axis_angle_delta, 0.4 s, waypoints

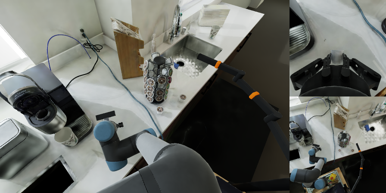R 482 -140 68, 34 -27 -90, -60 -80 1, 36. Camera 151 1 817, 33 -47 -82, -81 -58 0

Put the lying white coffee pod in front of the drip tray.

position: 2.5 11.9 -0.6; rotation: -0.44 -0.90 0.00 3.9; gripper: 0.0
